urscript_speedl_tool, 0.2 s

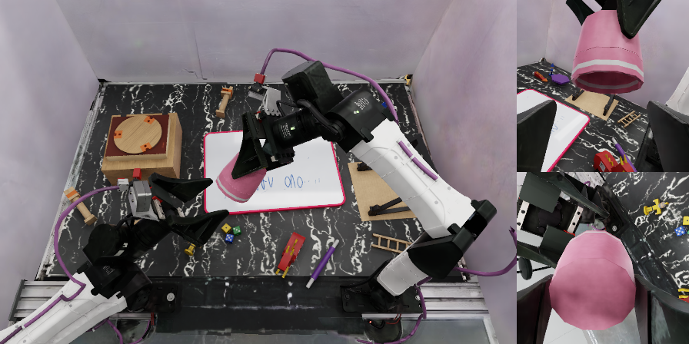R -19 574 347, -83 56 -2, 46 71 53, 73. L -87 617 307, 78 -38 51, 43 -28 -86, 91. Camera 930, 1 86 51, 100 -1 0

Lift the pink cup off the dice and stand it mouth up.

speedl(in_tool([-0.002, 0.002, 0.001, -0.02, 0.01, 0.02]), a=5) # right
rq_move(165) # right
speedl(in_tool([0.000, 0.000, 0.000, -0.01, 0.00, -0.01]), a=5) # left
rq_move(0) # left
